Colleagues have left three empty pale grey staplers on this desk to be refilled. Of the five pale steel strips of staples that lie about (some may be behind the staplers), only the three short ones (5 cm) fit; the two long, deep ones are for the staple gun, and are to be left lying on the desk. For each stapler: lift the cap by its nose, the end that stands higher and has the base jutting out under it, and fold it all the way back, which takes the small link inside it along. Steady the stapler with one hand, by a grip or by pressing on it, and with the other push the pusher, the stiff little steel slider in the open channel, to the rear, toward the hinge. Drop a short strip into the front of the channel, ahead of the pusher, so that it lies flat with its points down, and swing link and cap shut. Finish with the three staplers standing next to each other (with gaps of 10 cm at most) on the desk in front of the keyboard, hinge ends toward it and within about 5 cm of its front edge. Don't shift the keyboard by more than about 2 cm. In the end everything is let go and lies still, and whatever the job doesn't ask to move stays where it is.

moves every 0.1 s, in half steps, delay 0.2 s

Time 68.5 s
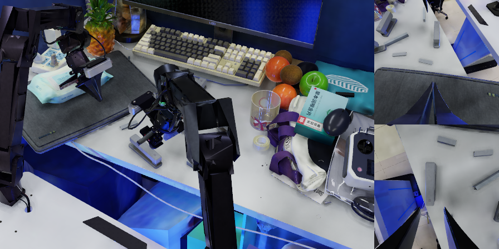C544 R475745485475594523571501571039 L437744524548572449427499431000

R478506521496504493500 L502494492
R483506518496504493500 L502494492
R487504513497504495500 L501496494
R490504511 L499498496
R492502510
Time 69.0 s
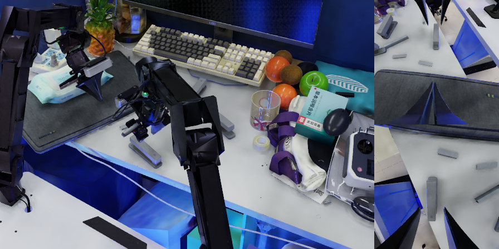C544 R469746490479596520572502569039 L438743523548571448427499431000

R492502513499502496500
R490502511498502494500
R492502510498502494500
R496502505
hold
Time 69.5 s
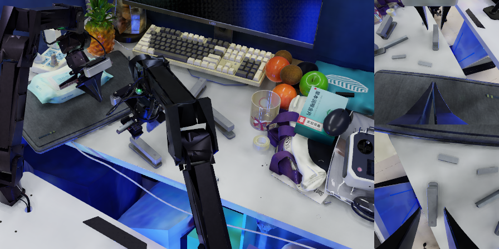C544 R466746493480596519573502569039 L438743523548570448427499431000

R504502502
hold
hold
hold
hold
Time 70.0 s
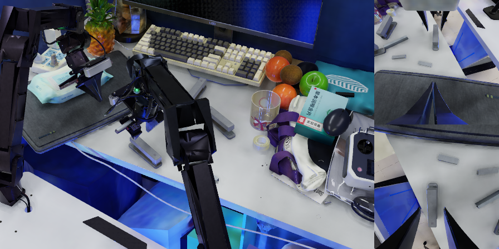C544 R466747493482597519573501568039 L438743523548570448427499431000

R488522510493502493495
R476544518486504483495
R482552505486502485500
R496542491487502492500
R503524498492502495500
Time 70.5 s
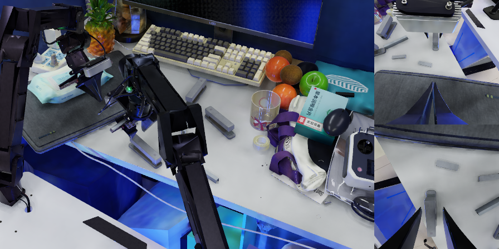C544 R462754496489598513573499568035 L438743523548570448427499431000

R506522501492502495500
R507518496492500495500
R506508494
R504498499500500500480
R503498501500500500480
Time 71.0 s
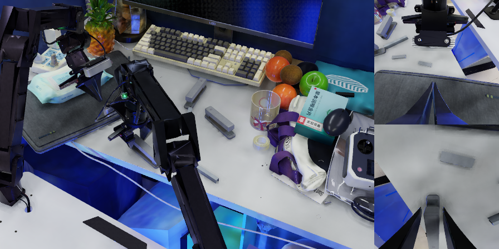C544 R462758495491599509574501567035 L438743523548570448427499431000

R503498501500500500489
R501496502500500500493
R501498502500500500493
R502500499500500500493
R502490499512500511490
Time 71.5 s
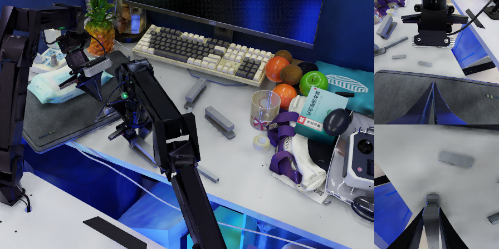C544 R462758496491599509574500567022 L438743523548570448427499431000

R498472501524500522490
R492458510534500530490
R489454519541500533490
R492456517540500532504
R493456514538498533500
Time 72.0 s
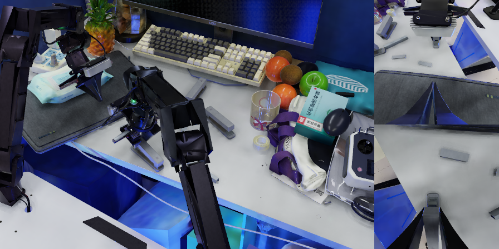C544 R464754493478595523575501566022 L438743523548570448427499431000

R495456510539498534490
R497456509539498534490
R497458507538498533490 L517504482501500502500
R499460506538498533490 L535510463504502502500
R501462504536498529504 L550516453505502504500
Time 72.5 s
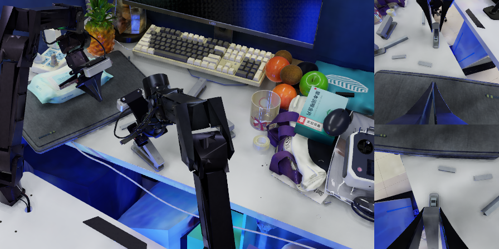C544 R465747492457578546575502566022 L438743521548570448427499432000

R499464503532498527500 L552518452505498504500
R499470503529500522490 L543518460505496504500
R497476507519500514490 L544516464505498504500
R494482509510500508490 L542514466505498504500
R494486509506498506504 L537512469505498504500
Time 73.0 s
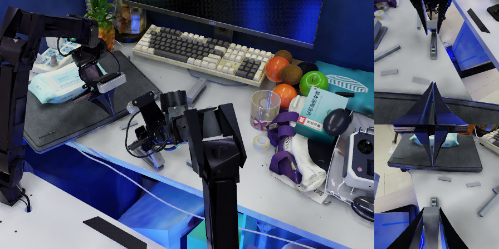C544 R466743491446560559575502566022 L449746509544574449425499433000

R493486507507498503500 L531510478
R493486507507498503490 L520510490
R493486507507498503490 L516508492
R494490506504498502504 L515506490
R495492503 L517506489503498501500
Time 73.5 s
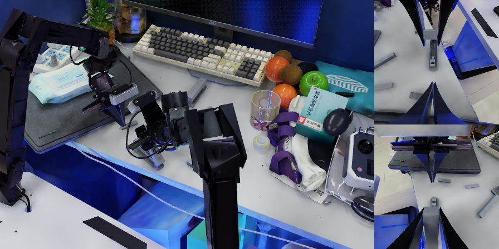C544 R466742491446559560575501566022 L455748503543575450426498433000

R496494501501498502490 L515504490
R497498499 L515504493
R497498499501500502504 L513506494
R500500500 L513506494503498501500
R500500500500500500490 L511504495
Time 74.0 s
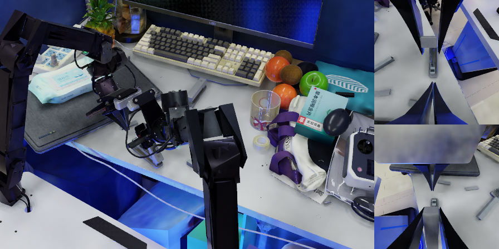C544 R466741492445557560574501567022 L458749499543576451425498433000

L507502500
R502502499500500500504 L504504502
L502504503
R502502499500500500490 L501502504
L501502504
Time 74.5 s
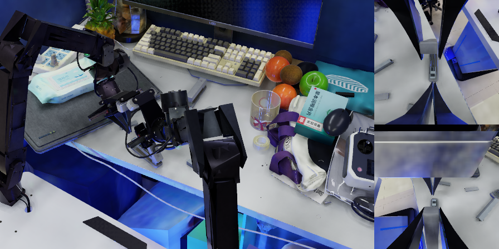C544 R466741492444557561574501567022 L459749498543576451426498433000

R502502499499500498504 L502502503
L501502504
R502502499499500498490
hold
R500500500500500500504
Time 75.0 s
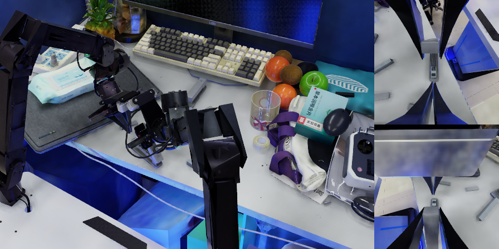C544 R466741492444557560574501567022 L459750498543576452426499433000

L514512489501502502500
R501500502500500500490 L528522473
L522522476
R500500500500500500504 L510516493
R500500500500500500507 L502514503
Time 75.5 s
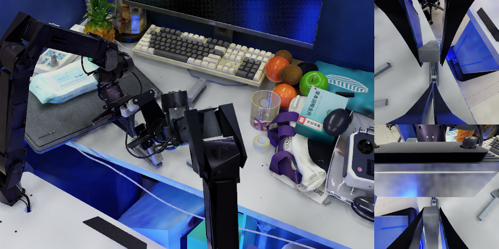C544 R466741492444557560574501567022 L462752495542577451425499434000

L500516500
R517490482499502498500 L499512498
R535480463 L500506500
R541480452496502498500 L500506500
R540488455 L498506501
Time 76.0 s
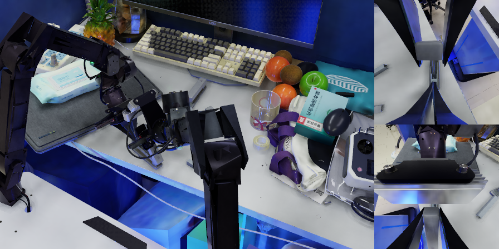C544 R468739488445557561575501567022 L463754495542576452425499433000

R537500454 L498506501
R539508453495500496500 L498506501
R539518453492500495500 L497506502
R541526452492500495500 L497506502
R539534453492500495500 L497506502
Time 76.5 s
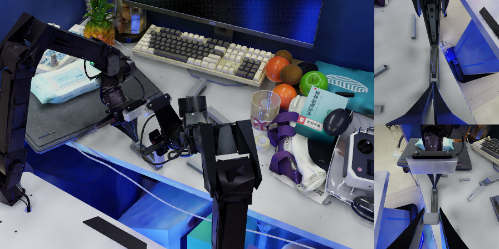C544 R477735479446558561575501567022 L463754495543576451425499433000

R537542454492502495500 L497504502
R535550458491502494500 L497504502
R533558459490502495500 L497504502
R532566460488502493500 L497504502
R528572463488502493500 L497502502
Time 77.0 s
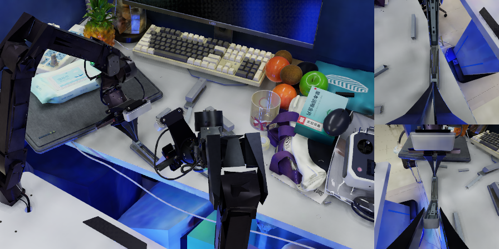C544 R485740471446558560574500567022 L463754495543576451425499433000

R524574470488502493500
R518574476491502494500
R512570482492502495500
R508568487492502495500
R506546491495502496490 L510502486
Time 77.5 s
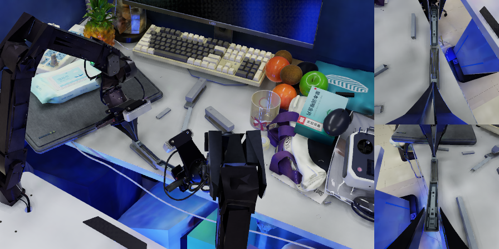C544 R489754465448563558575501566022 L463754495543576451425499433000

R505526492 L521504474
R505518492494502499490 L529506467
R505518492493502497490 L530504466
R503518491493502497490 L530504466
R505518492493502497490 L529504464
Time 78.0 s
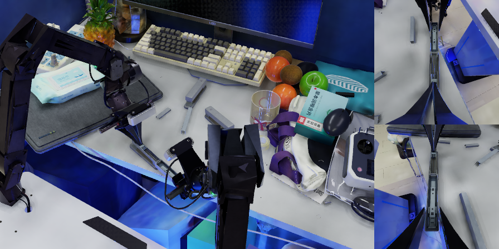C544 R490758465448563558575501567022 L467754490542576452425499433000

R505516492493502497490 L529506464
R505516492493502497490 L529506464
R505516492493502497490 L517504479
R505516492493502497490 L506502491
R505506490481502486490 L505498492
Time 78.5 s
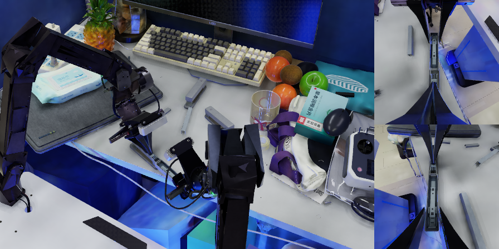C544 R490758465448563558574501567022 L473755483542577452426499433000

R505494490469502475490 L506494491
R504488488462502467490 L507490488
R505484490462502467490 L508486487
R505494490474502479514 L508470495498498497500
R506506487486502490512 L510454501496492498500
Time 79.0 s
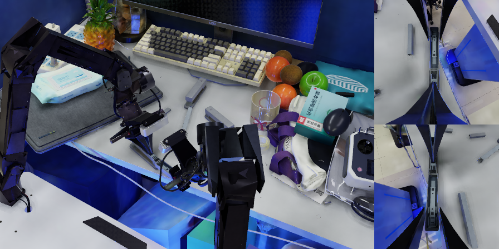C544 R490754465460580544574500567022 L473755483541579454426499433000

R513498480501502504508 L513458513499476498500
R519484474510502512500 L514468522499464498500
R526478466521500522500 L517480530500458500500
R528480465530498528500 L518484531499458498500
R521498470527496523500 L520484530499458498526
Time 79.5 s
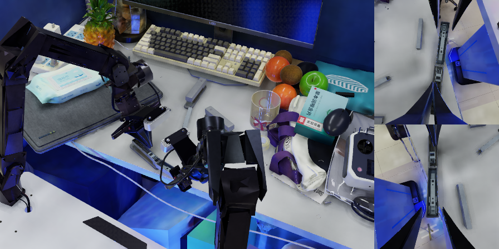C544 R494752460459578547576501565033 L473752489543584467441498419000

R513508480524494518500 L521484532499458498526
R503506491515496512500 L521482532500458500518
R497498499507496507500 L520482530498458501500
R494498502502496503467 L520484530497458499500
R496500498501498502467 L522482531497460499500
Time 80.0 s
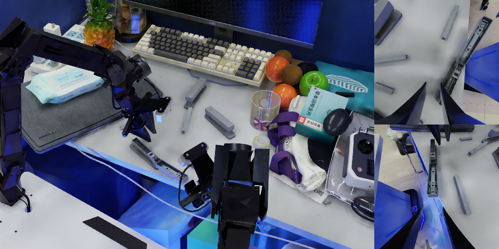C544 R498753455450565557576501565033 L474753499545589487473500404026

R496500498501498502481 L522484531497460499500
L521486529496460501500
R496500498 L521488529496460501500
L521488529496460501500
L519490529493460500500
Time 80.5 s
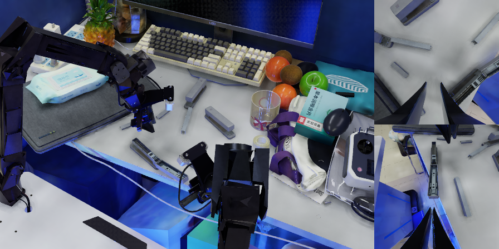C544 R498753455449565557575501566000 L475753509539592505508502400026

L517490527491460501500
L517492527491460501500
L517492527489458502500
L517492527489458502500
L515492526488458500500
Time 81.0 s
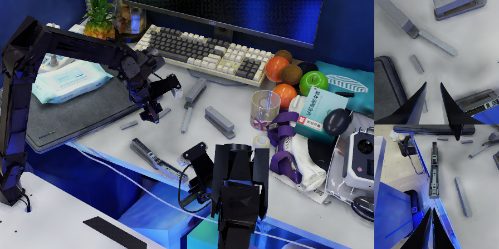C544 R498753455449565557575501566000 L476754518528595516541503409026

L514494525490462499500
L513492520490468499500
L515492512491474497500
L514492503492484495500
L513492501492488495500
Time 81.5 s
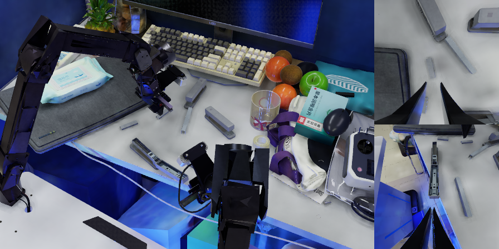C544 R498753455449565557575501566000 L477754526517596520566504425026

L515490505491488494500
L516490506491484494500
L515492505492484495500
L515492505492484495500
L513492498494490494500
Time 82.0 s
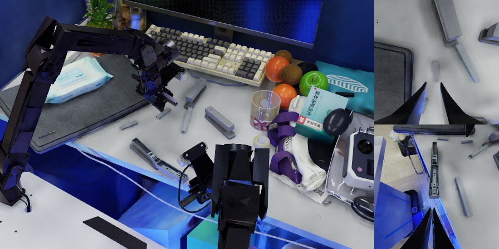C544 R498753455449565557575501566000 L477754529513597520574504433026

L513490494495496492500
L515490493495500492500
L516490492495502492500
L516490492495502492500
L515490490495502492500
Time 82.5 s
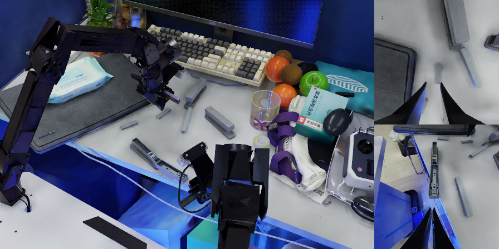C544 R498753455449565557575501566000 L477754530511597520578504437026

L512492492496502493500
L508494495
L506494498
L503496498
L502496499
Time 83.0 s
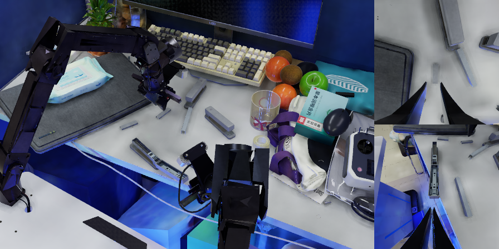C544 R498753455449565557575501566000 L478754529514598517577500437026

hold
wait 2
L508518505500504500500
L514538507500506500500
L512542507
L505532504
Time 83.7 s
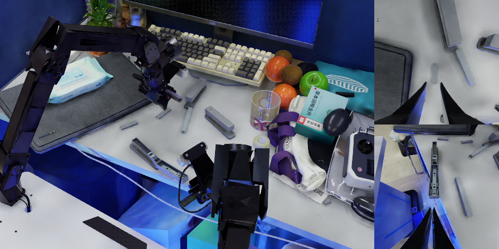C544 R498753455449565557575501566000 L480756530515597517577500436026

L504522502
L501524502
L500520500
L500514500
L500510500500502500483
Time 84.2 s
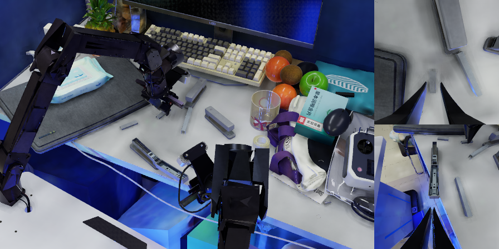C544 R498753455449565557575501566000 L481760530515597517576500435026

L500510500500502500483
L500510500498500501491
L498506501
L497506499
L496506498
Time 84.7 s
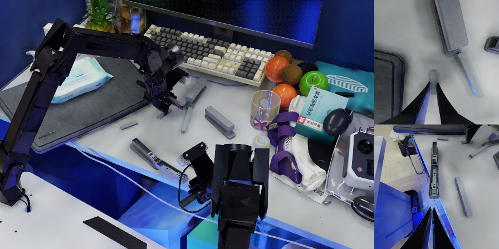C544 R498753455449565557575501566000 L481760530516597518576500435012

L497486499
L497466499
L497448499
L500438500
L501454502
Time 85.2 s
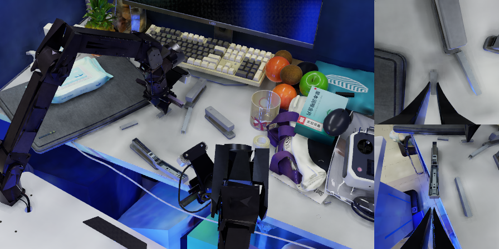C544 R498753455449565557575501566000 L480757530514598516576500435012

L501474502
L500488500
L503488501
L504488502
L503488501
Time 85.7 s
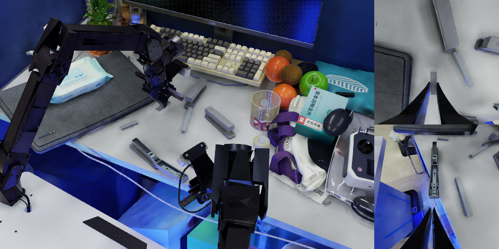C544 R498753455449565557575501566000 L480753530514598516576500435012

L503488501
L503492501
L501496502
hold
hold
hold
